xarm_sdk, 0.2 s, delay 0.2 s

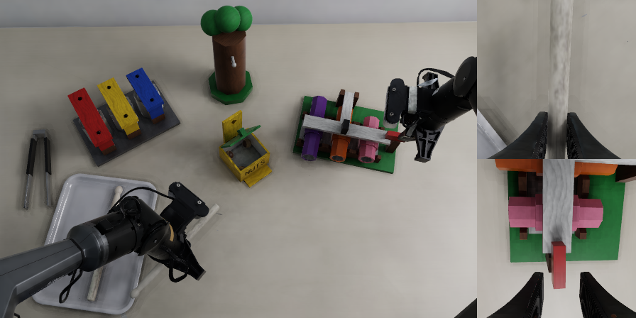R 401 -323 109, 17 13 -98, 97 -21 14, 27. L 181 117 54, 8 -9 -99, -66 -75 1, 13. Camera -2 1 856, 41 0 -91, 0 -100 0
right.set_servo_cartesian([401.2, -323.2, 109.4, 171.8, -9.1, 79.0])
right.set_gripper_position(237)
left.set_servo_cartesian([181.5, 117.3, 54.5, 179.2, -6.6, -41.1])
left.set_gripper_position(117)

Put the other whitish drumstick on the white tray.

right.set_servo_cartesian([401.2, -323.1, 109.4, 171.8, -9.1, 79.0])
right.set_gripper_position(241)
left.set_servo_cartesian([196.2, 184.9, 58.3, 179.8, -7.2, -21.2])
left.set_gripper_position(0)
